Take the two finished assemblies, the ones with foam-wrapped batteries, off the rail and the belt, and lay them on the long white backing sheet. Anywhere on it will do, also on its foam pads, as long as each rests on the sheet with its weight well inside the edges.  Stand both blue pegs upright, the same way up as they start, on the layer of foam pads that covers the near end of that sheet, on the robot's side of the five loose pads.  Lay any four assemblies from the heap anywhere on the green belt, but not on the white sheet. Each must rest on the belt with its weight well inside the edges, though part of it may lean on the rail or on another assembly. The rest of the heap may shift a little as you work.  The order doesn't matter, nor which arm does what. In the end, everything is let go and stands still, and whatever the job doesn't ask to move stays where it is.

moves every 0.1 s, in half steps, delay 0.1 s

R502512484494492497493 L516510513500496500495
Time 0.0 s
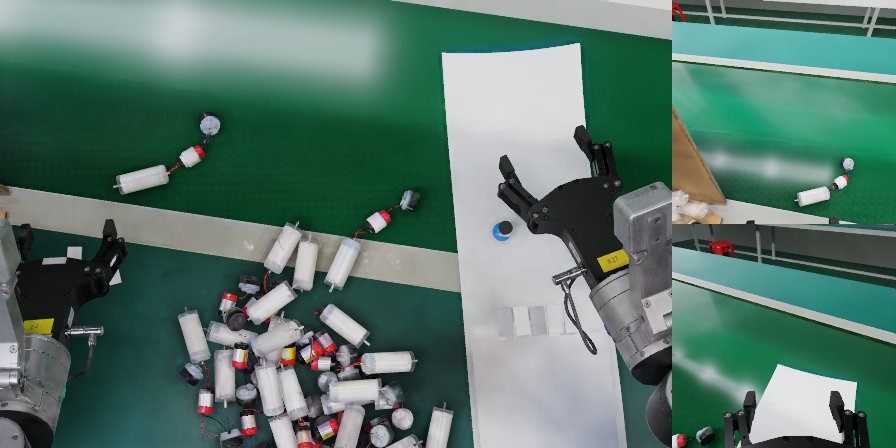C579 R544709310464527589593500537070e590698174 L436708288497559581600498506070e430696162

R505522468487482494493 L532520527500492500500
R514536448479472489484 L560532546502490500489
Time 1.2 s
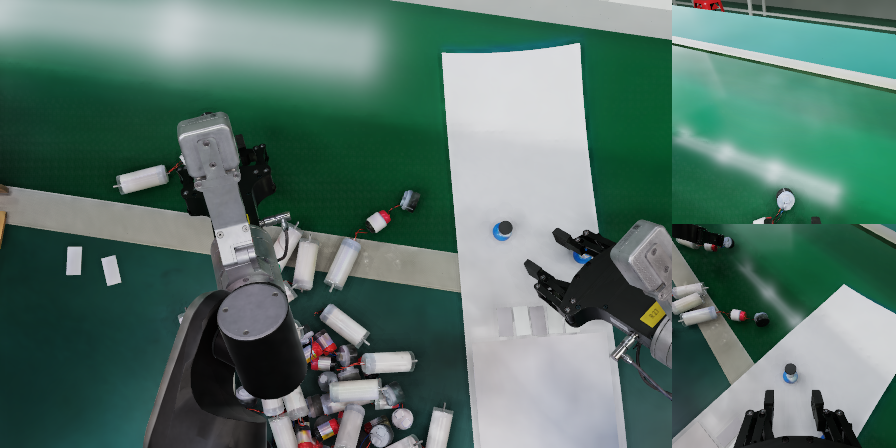C579 R548724287440557556569500573036e615684176 L467727313477557579596500529037e457700188

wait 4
R486508512 L493506517
R472516526 L489514533
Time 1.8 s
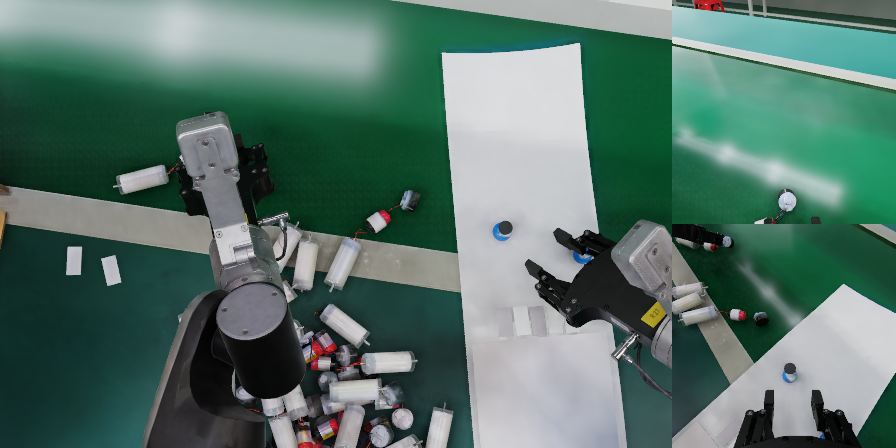C579 R547724288440557556569500572036e615685176 L467728314476557579596500529037e456700189

R461524532 L483518542
R458526536 L483520544e473484544
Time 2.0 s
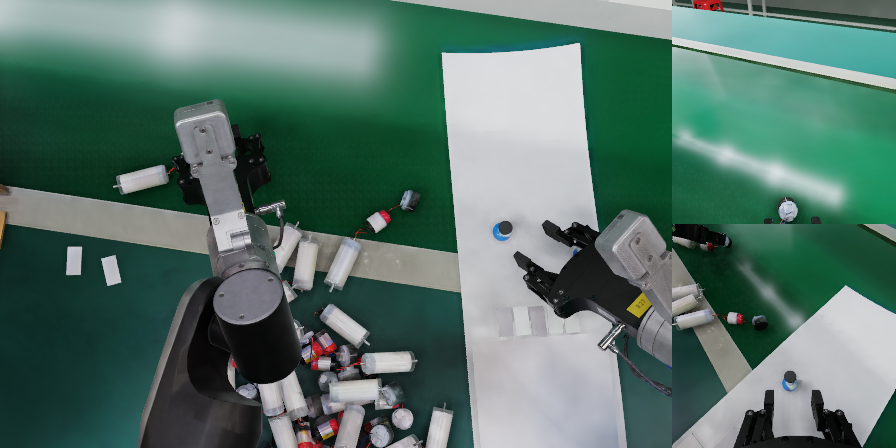C579 R545727290441558556569500572036e614687180 L465730317476557579596500529037e455699192

R465528529 L489522535e469484540
R474528522 L486520526
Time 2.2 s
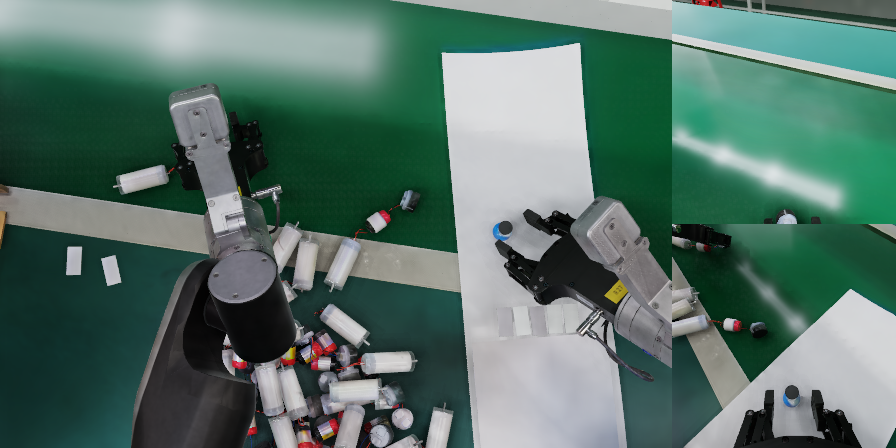C579 R541729294441557556569500572036e611689183 L464732322477557578596499529037e453698196

R484522512 L494518513
R491516505 L499512506
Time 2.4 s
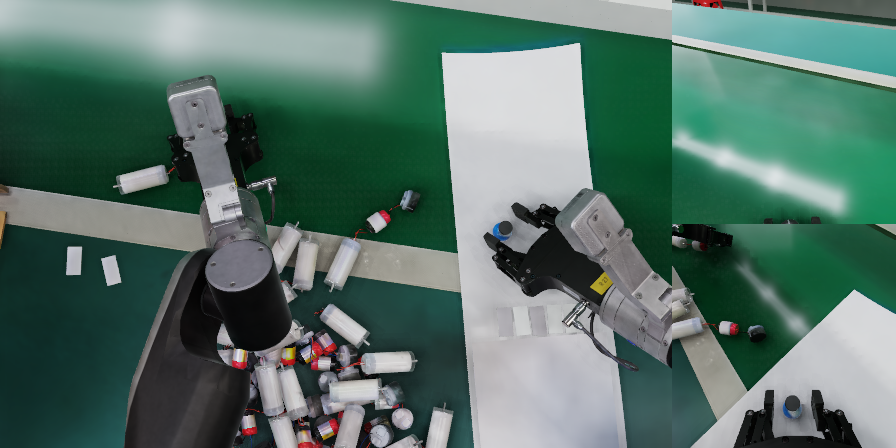C579 R539732296441557556569500572036e610691185 L463735324476557578596500529037e452697198

R496508501500500500464 L502506502500500500463
R498504500500500500464 L502502500500500500463e487496506
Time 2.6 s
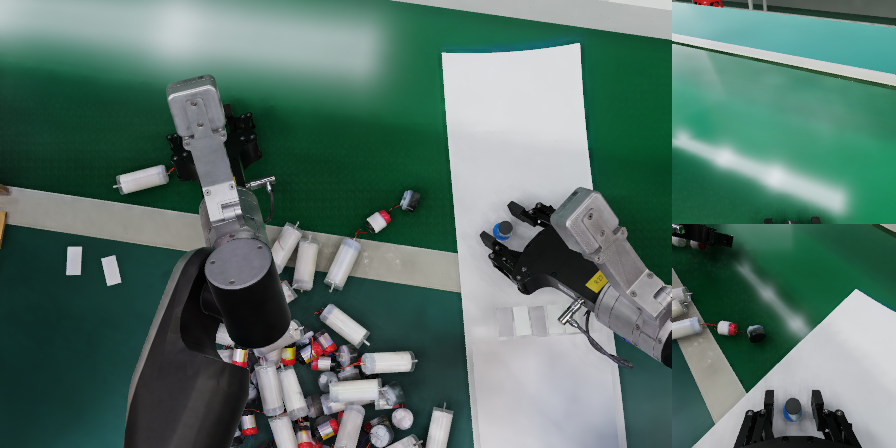C579 R538733296441557556569500572029e609691186 L463735324476557578596500529030e451697199

R498502500500498500478 L502498500500500498476e487496504
R498502500500498500491 L498498502500502500478
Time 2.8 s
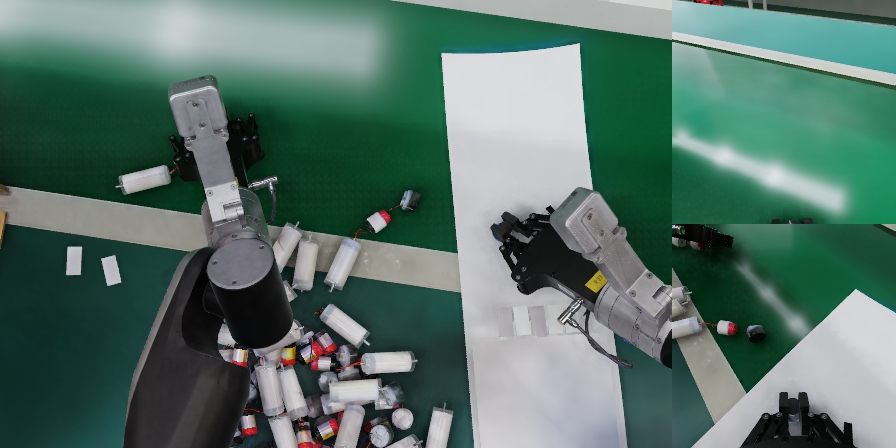C579 R538733296440557556569500572010e609691186 L463736324476557578596500529023e451697199

R498502500500500500491 L500498502500500500478
R498502500500500500491 L500498502500500500478
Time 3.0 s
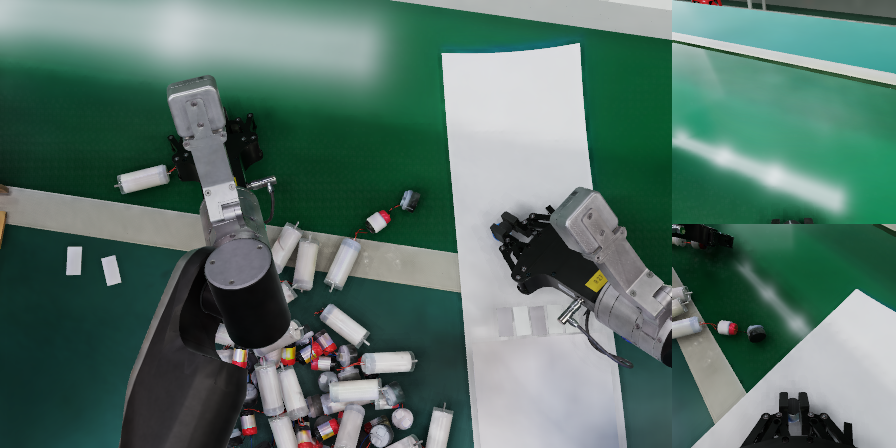C579 R538733296440557556569500573010e609691186 L463736324476557578596500529023e450696199

R498488500 L500478490
R498474500 L497458477
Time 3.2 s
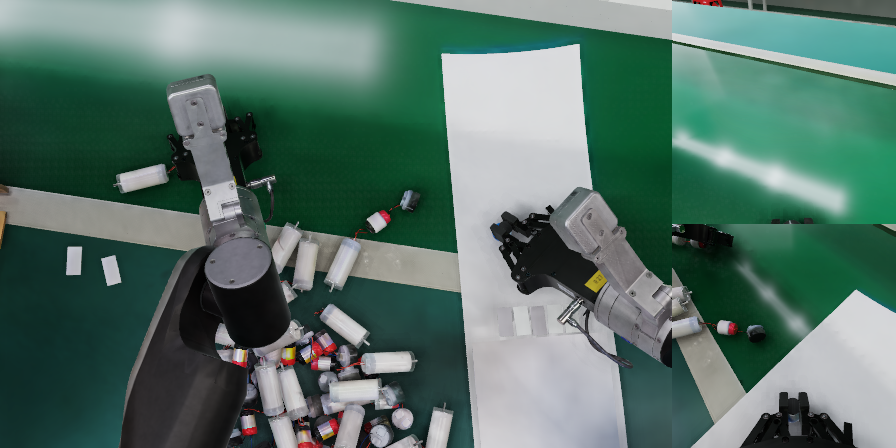C579 R538733296440557556569500573010e609691186 L463735324476557578596500529023e450697199

R498460502 L494446471
R500458502 L495446469
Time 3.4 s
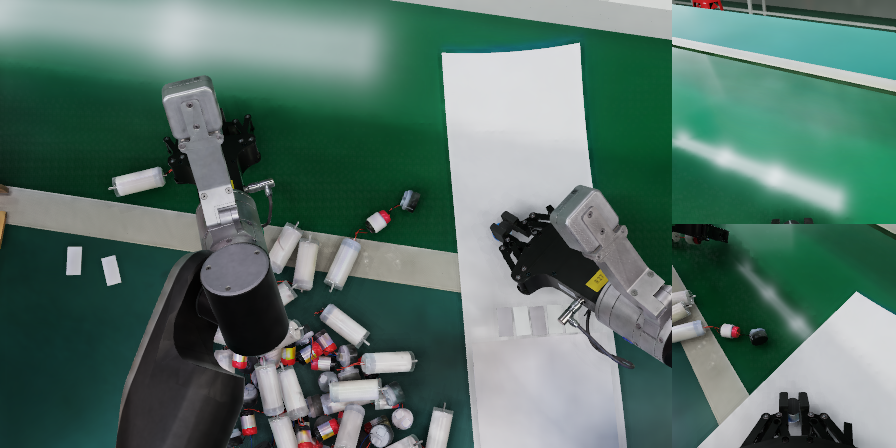C579 R538730296440558556569501573010e610691186 L463730321477558578596500529023e449697197

R500472502 L495468481e483500491
R502488502 L497492493e484498500
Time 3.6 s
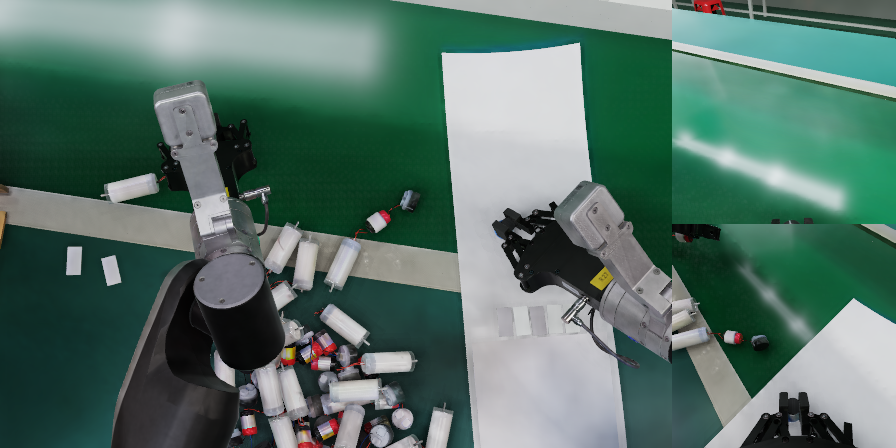C579 R538727296440557556569500573010e610691186 L463725318477558578596499529023e448698195

hold
hold
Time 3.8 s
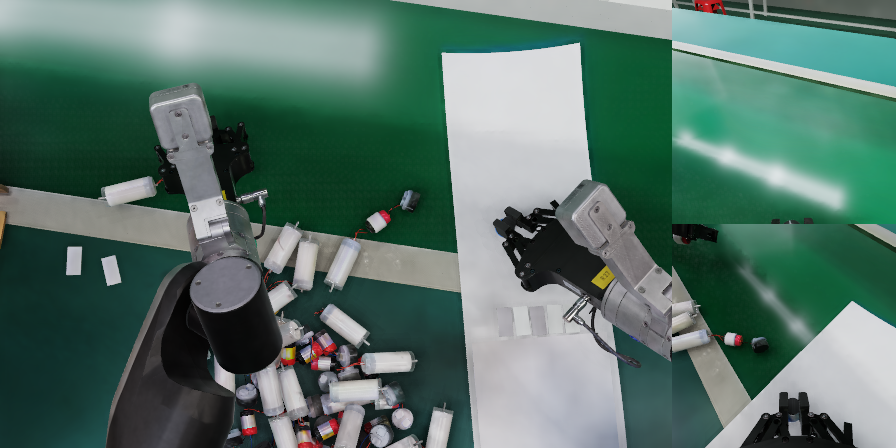C579 R538726296440557556569500573010e610691186 L462724318477558578596500529023e447697195

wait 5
R502500472500492500491 L527500498500512500490
R505500442500486500491 L553500496500522500490
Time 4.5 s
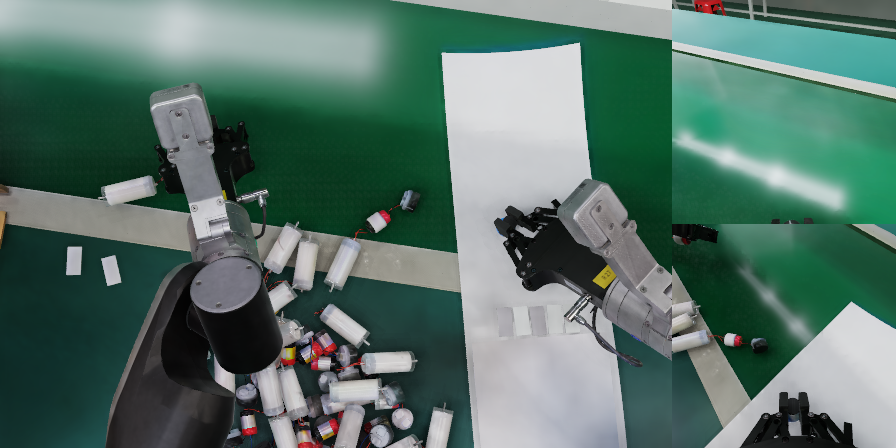C579 R538725294439557555567500574010e612689185 L464724318479557579597499526023e446697195

R513506405500478498491 L582500493500536502490
R515506379498470500491 L605500490500546500490
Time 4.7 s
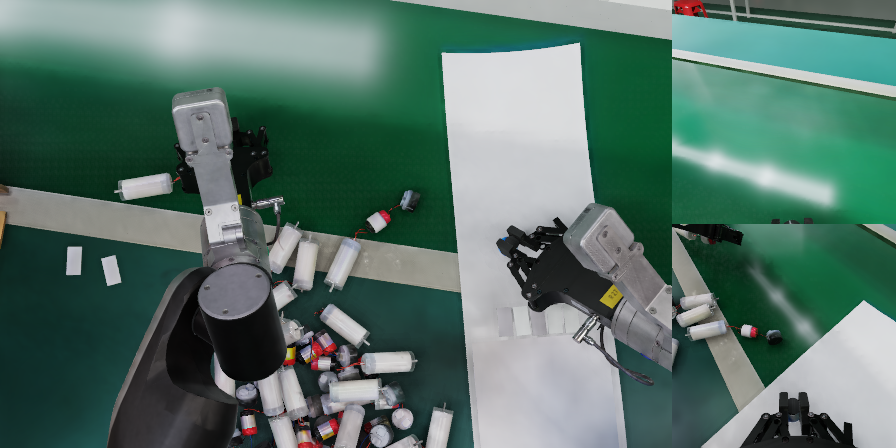C579 R538725288436556552563500578010e614686182 L470724318486557581598499517023e445697195

R519512367496468497491 L611500489500550500490
R518512371498470498491 L613500489500550502490
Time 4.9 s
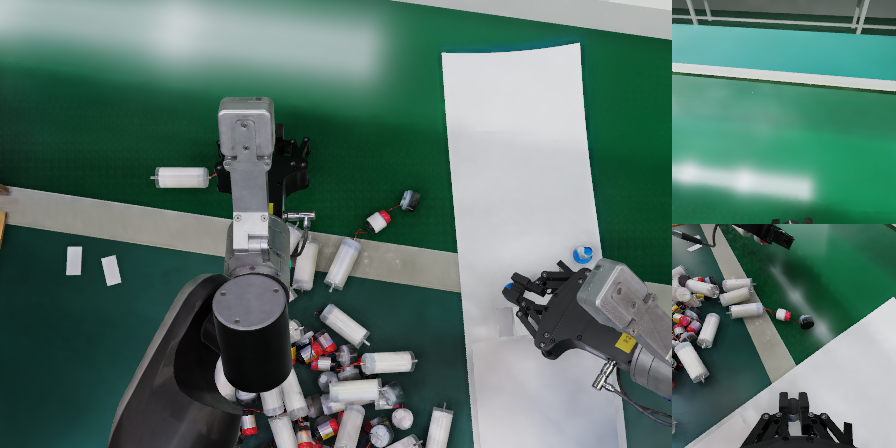C579 R540725272429556542551500586010e620678173 L485724316505557582600499495023e441696196

R514526399496478497491 L613498489500550502490
R513540429496486497491 L613500489500550502490
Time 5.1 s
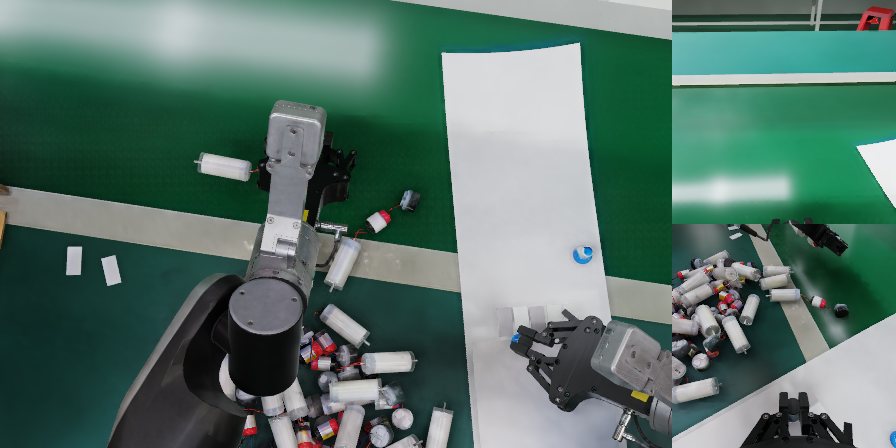C579 R541726264426556537544500590010e622673169 L495724315517557580598499481023e439695198

R508536465498492498491 L611500489502550502490
R506532487 L613500489502550502490
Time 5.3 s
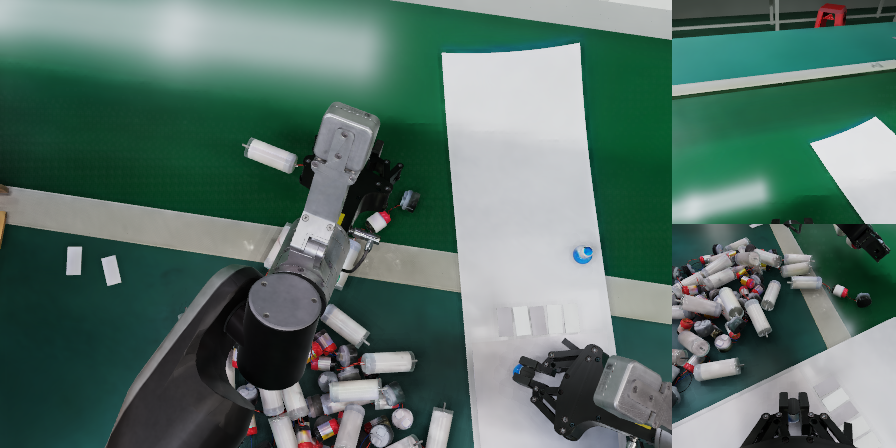C579 R542729258425557533540500592010e623670166 L507724314532557576593499462023e438692203

R500516498500500500525 L611500491500548502490
R500508500500500500525 L615496492500550502490
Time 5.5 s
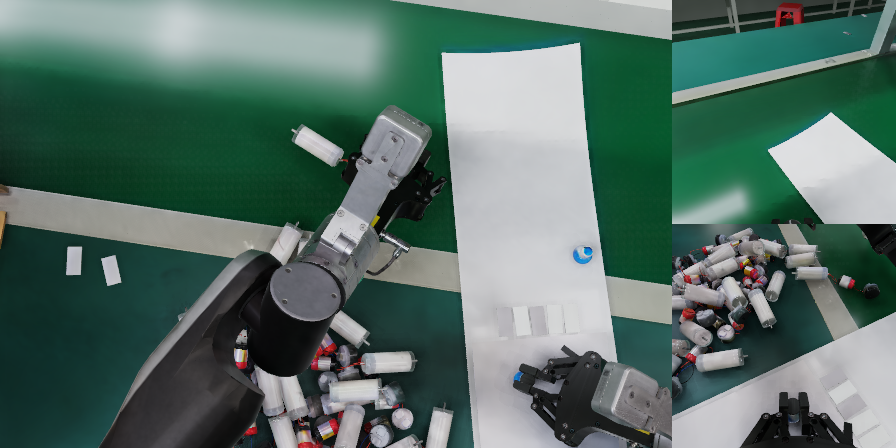C579 R542731257425557532539500592012e623670166 L519724312545557569584499446023e437689209

R500504500500500500520 L617494492502550502490
R500504500500500500505 L614496494502550500490
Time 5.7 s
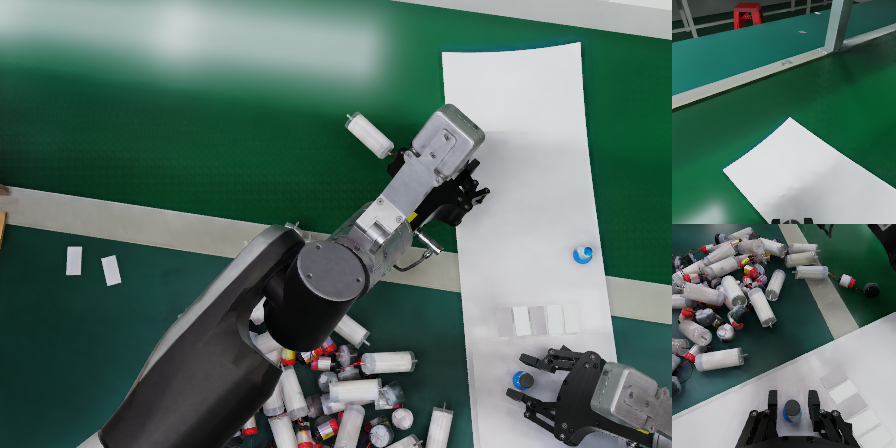C579 R542732257424557532539500592031e623670167 L531724311557558559572499431023e440685215

L606506492502546500490
L596514495502540502490
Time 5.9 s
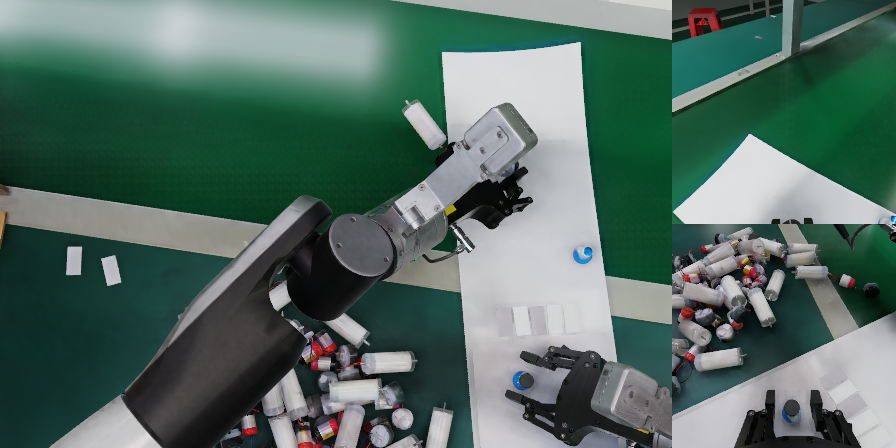C579 R542732257424557532539500592034e623670167 L546725309569557545555499417023e446679224

L561534497500524502490
L526546502502510502490
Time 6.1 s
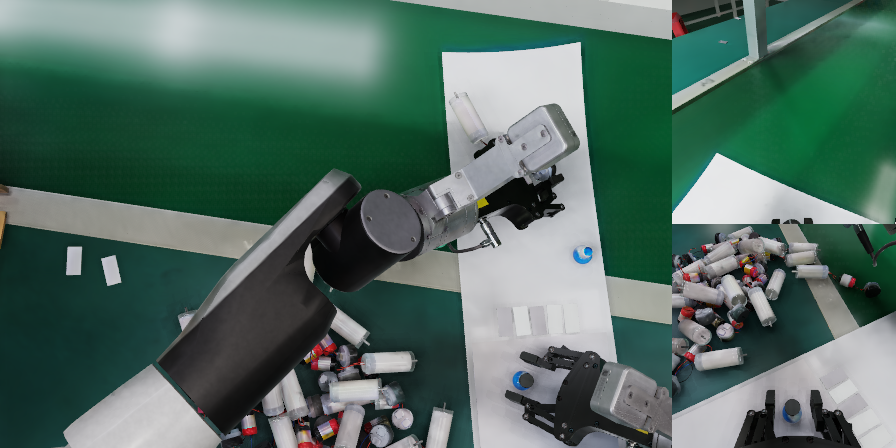C579 R542732257424557532539500592034e623670167 L552726309573557539548500412023e450677227

L506544499
L505528495
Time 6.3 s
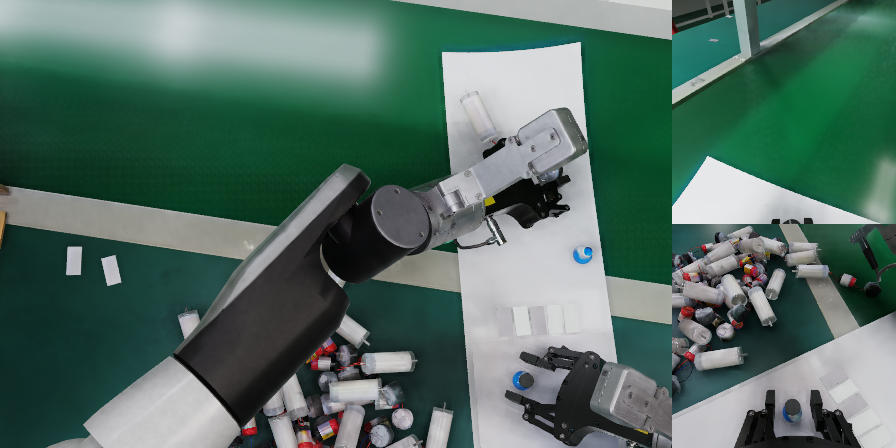C579 R542732257424557532539500592034e623670167 L553731309573557538545501411023e453676228

L505514495498500500514
L503508496498500500514
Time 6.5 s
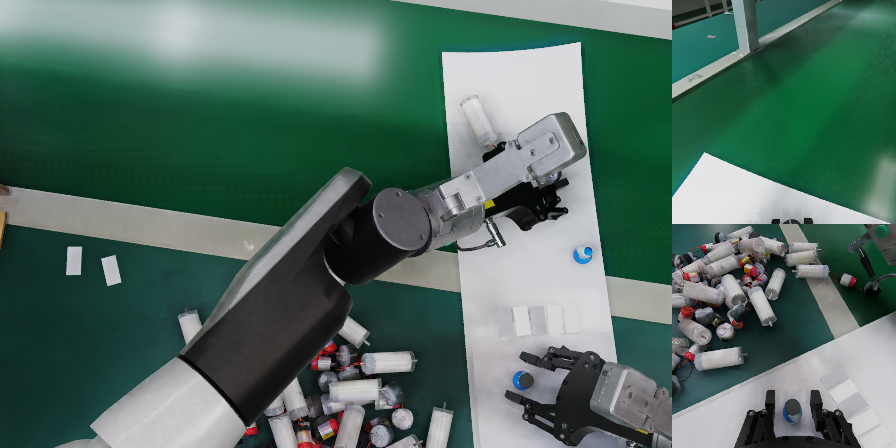C579 R542732257424557532539500592034e623670167 L554733309573557537545501411024e455676228

L503502496498502500512
L503502496
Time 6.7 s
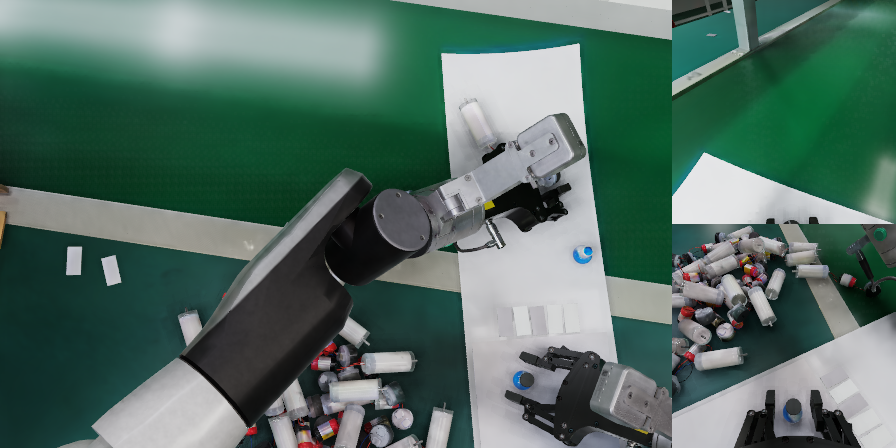C579 R542732257424557532539500592034e623670167 L554734309573557537545500411034e455676228

hold
hold
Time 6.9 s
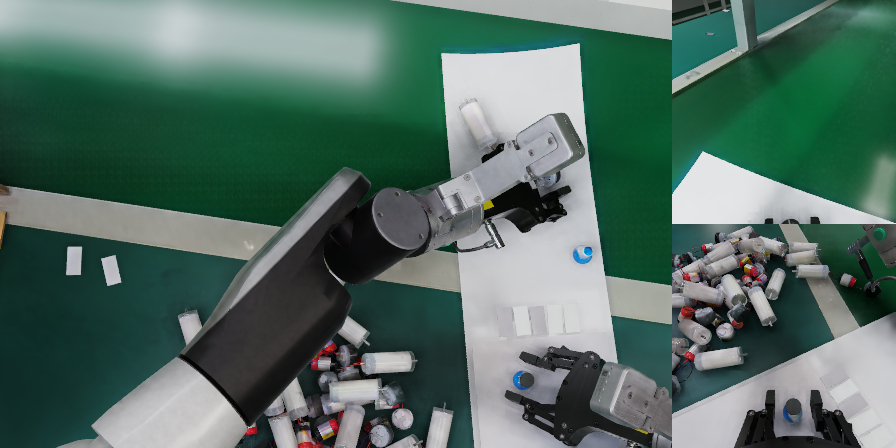C579 R542732257424557532539500592034e623670167 L554734309573558537545500411035e455676228

hold
hold
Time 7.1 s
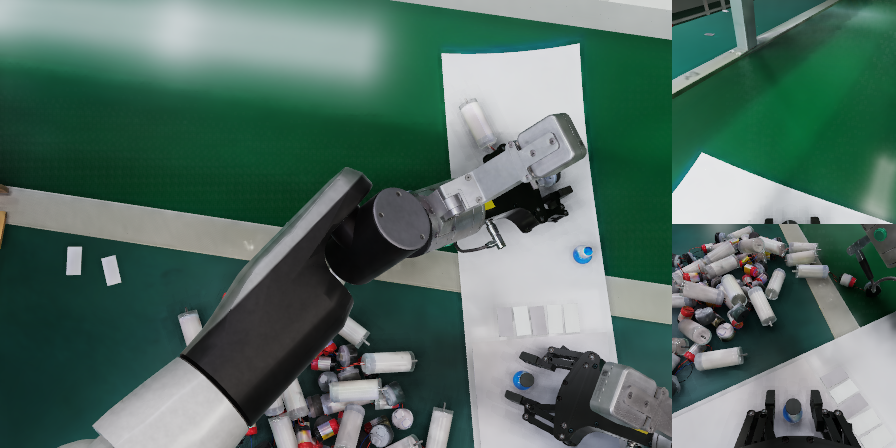C579 R542732257424557532539500592034e623670166 L554734309573558536545500411035e455676228

hold
R511478496 L491480495
R521458493 L479460491
R542454515500516500500 L447450488500490502500
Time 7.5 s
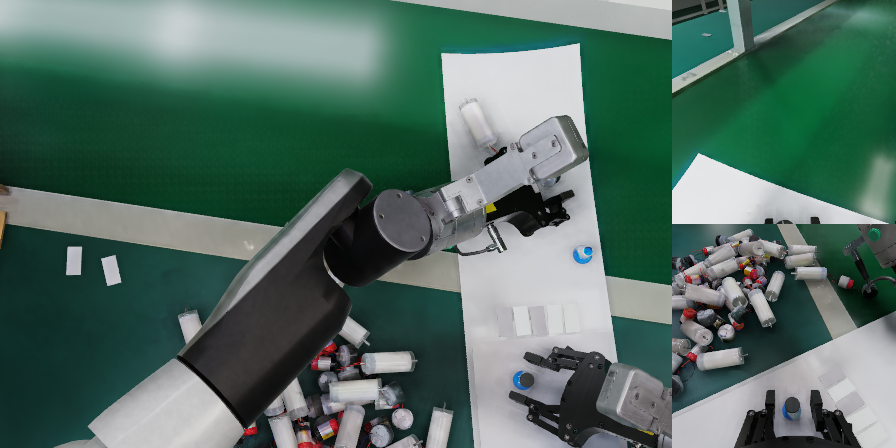C579 R543729257424557533540500592034e624669165 L553731307573558536544499410035e452676227

R559460538500530498500 L422452480499484504500
R560480558500540500500 L402474468497478508500
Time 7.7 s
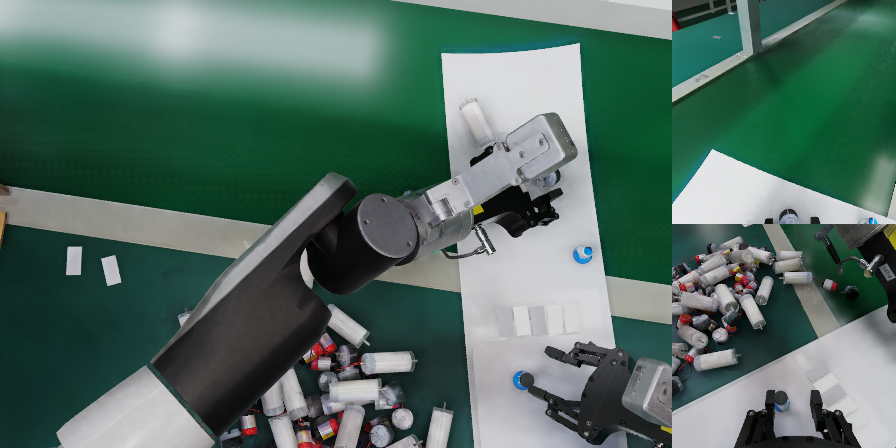C579 R548725259427557538546500589034e623667162 L548726306571559539548500412035e445677225

R558498570500544500500 L390492467495472509500
R553504573500544500500 L388500462493470509500
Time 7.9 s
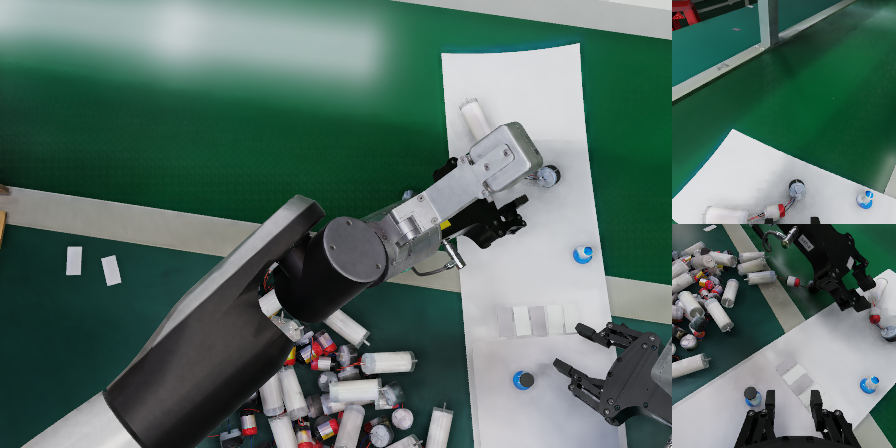C579 R555724266434557549559500580034e620668159 L537724303565562544556500417035e437679220

R550504571500542500500 L386502462493470509500
R536500554502532502500 L392502463493472507500
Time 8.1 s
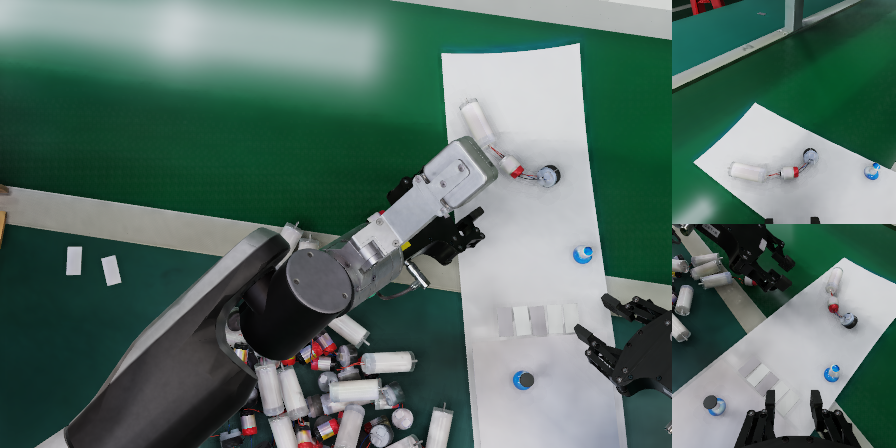C579 R561725273443558559572500570034e617672159 L526724299558565549565500424035e430682213

R522500538502522502500 L396502466491472507500
R511500518500510502500 L421500474493478505500
